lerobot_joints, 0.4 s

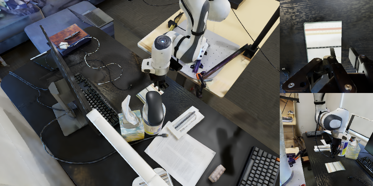R joints 10 3 -6 -160 3 162 13, 367 21 95, -3 0 -100, 19 98 -1, 31. Camera 860 320 951, -40 -35 -85, -66 75 0
{"j1.pos": 9.9, "j2.pos": 3.1, "j3.pos": -6.1, "j4.pos": -160.4, "j5.pos": 2.5, "j6.pos": 162.3, "j7.pos": 13.3, "grip.pos": 36}

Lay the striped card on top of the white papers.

{"j1.pos": 4.8, "j2.pos": 5.0, "j3.pos": -8.8, "j4.pos": -160.3, "j5.pos": 4.2, "j6.pos": 166.0, "j7.pos": 1.8, "grip.pos": 36}
